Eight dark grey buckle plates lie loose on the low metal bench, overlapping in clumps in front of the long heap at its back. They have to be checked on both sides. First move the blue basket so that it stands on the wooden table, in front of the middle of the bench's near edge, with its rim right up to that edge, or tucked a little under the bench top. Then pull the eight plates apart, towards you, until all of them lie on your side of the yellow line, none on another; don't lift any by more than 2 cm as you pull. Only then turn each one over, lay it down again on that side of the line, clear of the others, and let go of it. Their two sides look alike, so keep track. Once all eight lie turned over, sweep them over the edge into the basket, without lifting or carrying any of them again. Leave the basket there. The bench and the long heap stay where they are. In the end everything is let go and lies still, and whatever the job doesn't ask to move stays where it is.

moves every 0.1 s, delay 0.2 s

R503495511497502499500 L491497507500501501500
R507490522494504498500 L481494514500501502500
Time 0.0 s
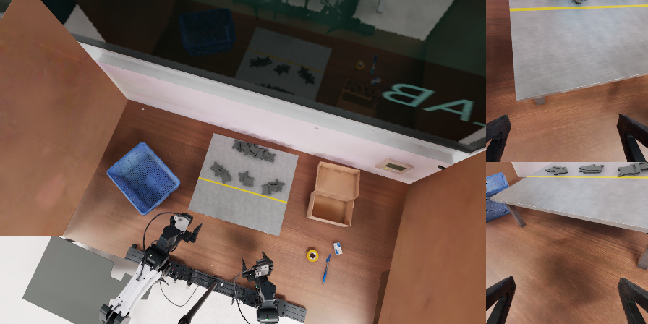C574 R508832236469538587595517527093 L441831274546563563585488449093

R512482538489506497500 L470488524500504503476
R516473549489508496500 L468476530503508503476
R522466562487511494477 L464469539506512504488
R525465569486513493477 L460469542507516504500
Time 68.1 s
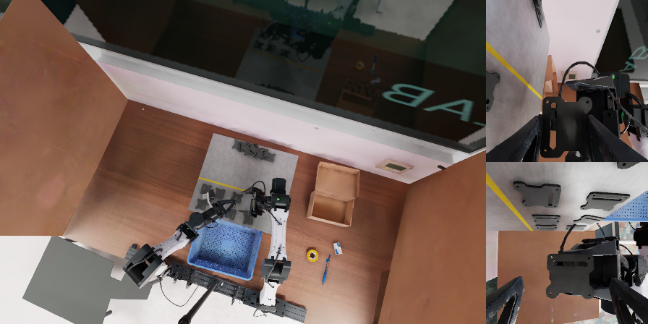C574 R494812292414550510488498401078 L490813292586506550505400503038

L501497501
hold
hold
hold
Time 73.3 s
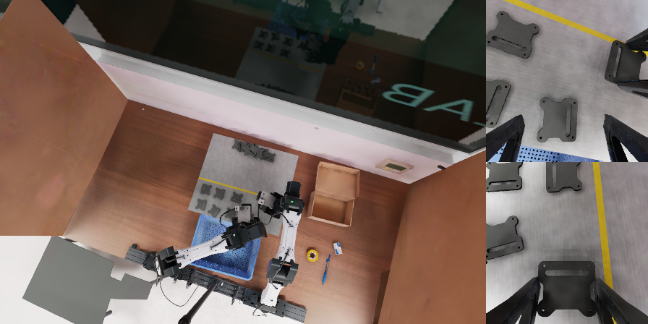C574 R522830290446583514530503595049 L505828275512584552599488496069

R505510499 L502519503508501508500
R505507500 L502521502506501506500
R505504500 L501524500504501506500
R505502500 L500521499503501505500
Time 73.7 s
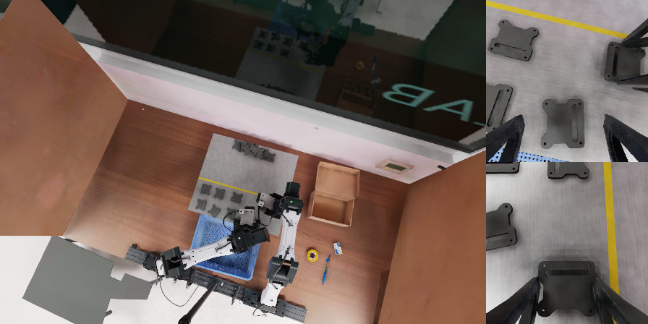C574 R522833290447584513527502596049 L505830276509581558600494493069

R505502500 L501518498503501505500
R505502500 L501515498503500505500
R505501500 L502513499503500504500
R504501500 L502512499503500504500
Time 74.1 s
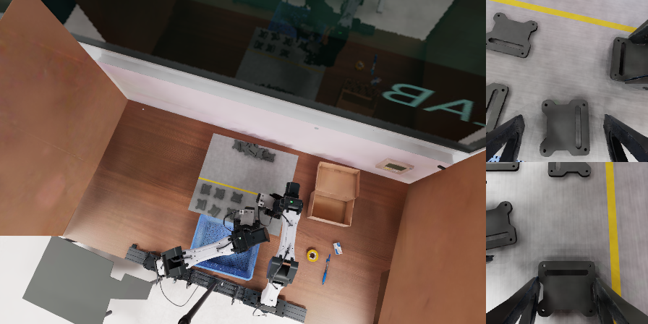C574 R522833290447584513527502596049 L504833276508581558600495493069

R502501500 L502512498503500504500
L502512498503500504500
L502512499503500504500
L502510499503500503500
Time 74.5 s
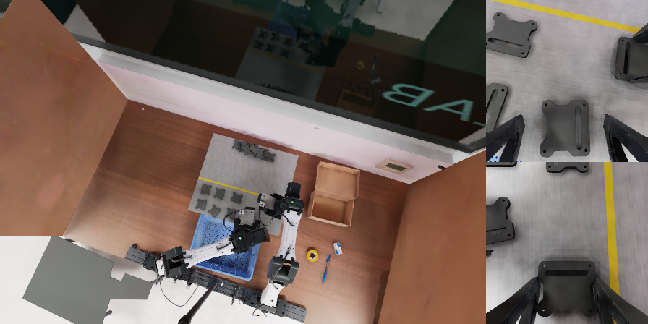C574 R523834290448584513527502596049 L505834276507581558600496493069

L500505500
L500505500
L499505499
L499505499
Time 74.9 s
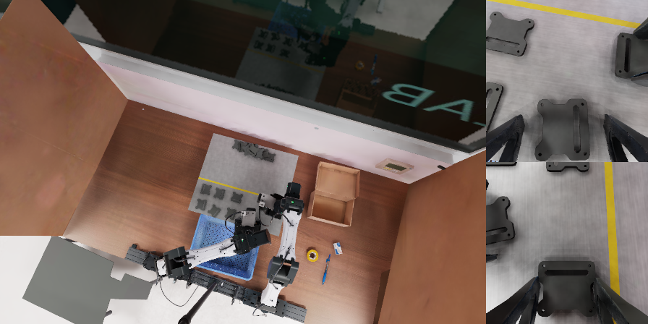C574 R523834290448584513527502596049 L505834276506579561600498492069

L499505499
L499504499
L499504499
L499504499
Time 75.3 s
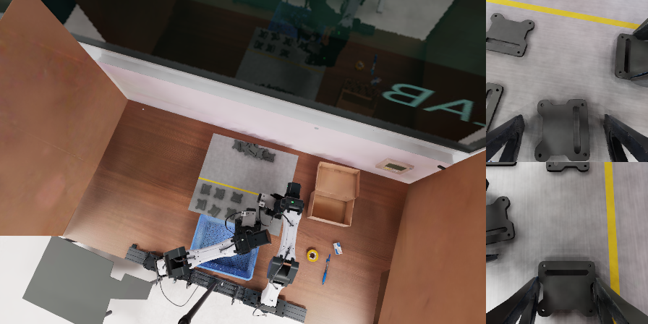C574 R523834290448584513527502596049 L505834276506579562600498492069

L499504499
R500489500500500500516 L499504499498500501460
R500477500500500500516 L499504499498500501460
R501468503501500500514 L499490498498500501460
R501465507503500500500 L499476497497501501462
R499475506499506502500 L500464500497501496462
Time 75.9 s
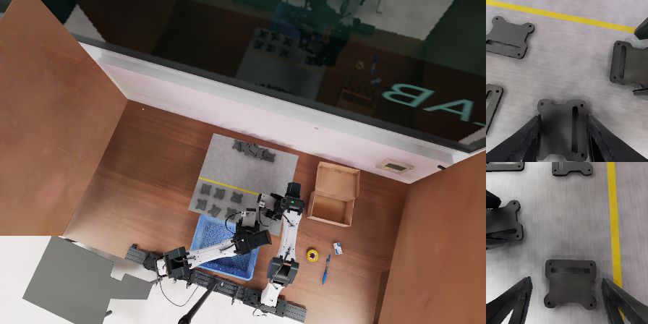C574 R523827289448584513527503596063 L504834276504579562600500493039

R496487506494512505500 L505453504499501489462
R491491505485522509500 L502446510499500477490
R486489505480530513500 L495438516499500467490
R482487507474538516515 L485434520498500456490
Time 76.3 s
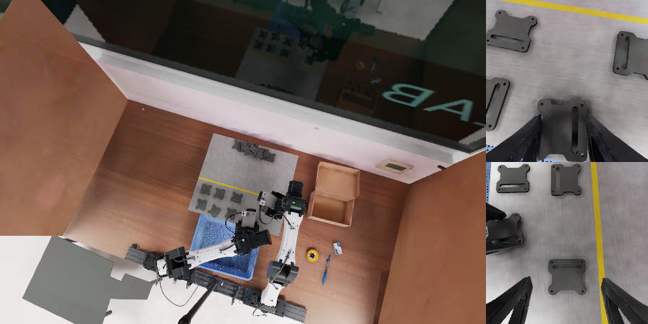C574 R523821289447584514535506593063 L505832275507582557600497492039

R479488506467544520515 L479439520497502452490
R476486507462549522507 L477453517495504450490
R472488507457552524500 L478463514494506448490
R470491507451554526500 L480474511493507448490
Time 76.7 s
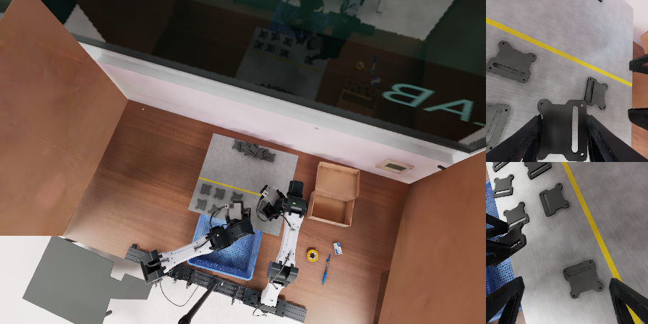C574 R520816290442580516566534567078 L501817284546567559584445496039

R469491506447555527500 L482480508492508448490
R470494506444555527500 L485484504491508452490
R470495505441554527500 L487486501491509455490
R470499504439552526500 L492485499492508464490
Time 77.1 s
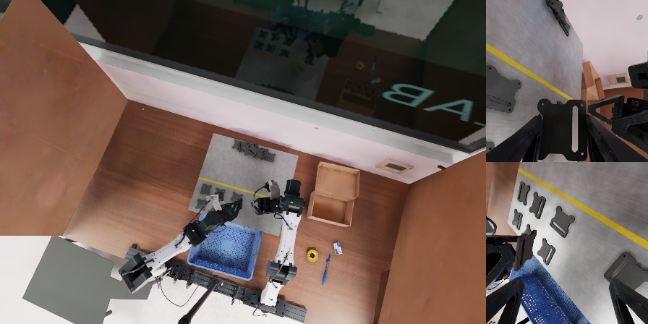C574 R513812290433572515573568503078 L493814292576531557540408497039

R471503503437550526500 L494494499492507474490
R472508501437546525500 L498495498493506485490
R474509501438543524500 L499490499496504491490
R476508500442538522500 L500484500500502494490
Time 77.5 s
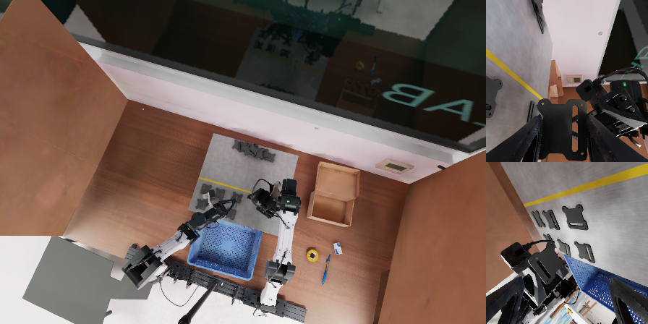C574 R506811291424563513541563434078 L491814293585509552509400503038

R477506499446534520500 L499482501503501496490
R480504499454527517500 L498484502503501497490
R481501498460523515500 L498484502503500497490
R479498500472515510500 L499484502503500497490
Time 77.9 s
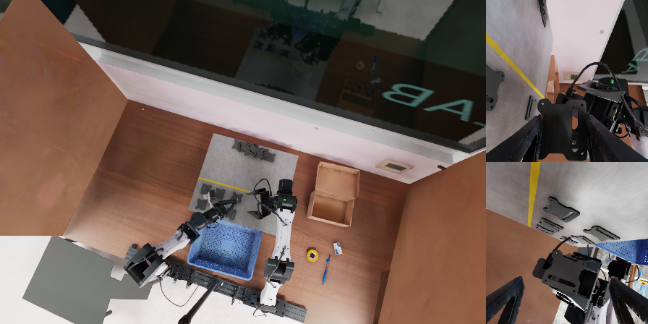C574 R501814291417555511503523403078 L491814292586508550506400505038

R476496500480510507500 L499484501504500497490
R472493501489505505500 L499484501504500498490
R470493500493503504500 L500486501503500498490
R476492498495502503500 L500489501503500498490
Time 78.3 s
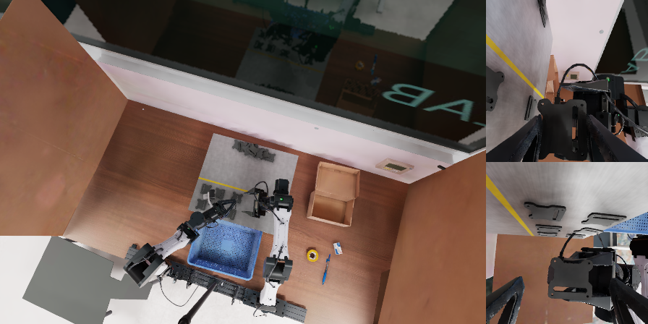C574 R495816292415552510489502401078 L491813292586506550505400504038

R482492497495501503500 L501494502
R489493497496501502500 L501495502
R492494498 L501496502
R493494498 L501497501
